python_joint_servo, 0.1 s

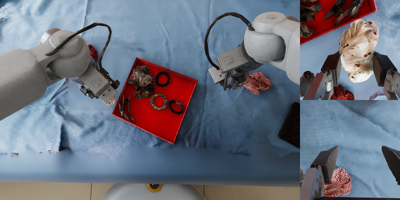R joints 35 56 -105 77 26 -8 -50, 517 -233 93, 1 3 -100, 93 38 2, 63. L joints -16 -52 73 -86 2 1 67, 466 164 92, -6 -6 -100, -72 69 0, 41. Camera 293 -7 856, 19 2 -98, 1 -100 -2
right.servo_j([0.603, 0.980, -1.832, 1.340, 0.451, -0.147, -0.873])
right.gripper.move(0.063)
left.servo_j([-0.280, -0.899, 1.278, -1.498, 0.028, 0.018, 1.174])
left.gripper.move(0.041)

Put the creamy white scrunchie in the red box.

right.servo_j([0.614, 0.964, -1.849, 1.346, 0.429, -0.132, -0.874])
right.gripper.move(0.066)
left.servo_j([-0.284, -0.937, 1.282, -1.522, 0.033, 0.010, 1.187])
left.gripper.move(0.017)
